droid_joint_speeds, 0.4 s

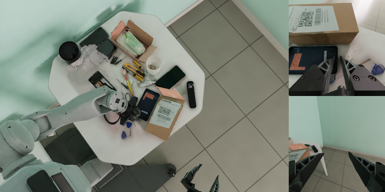R joints -107 -82 117 -113 2 22 41, 458 -301 196, 93 25 -28, 26 -96 2, 82. L joints 90 -73 -75 -98 34 37 -66, 378 68 13, 23 -48 -84, -90 -44 0, 22. Camera 333 -39 1216, 11 14 -98, 79 -61 0

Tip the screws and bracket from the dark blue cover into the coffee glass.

[0.00, 0.00, 0.00, 0.00, 0.00, 0.00, 0.00, 0.00, 0.01, 0.00, 0.00, -0.02, 0.00, 0.00, 0.00, 1.00]
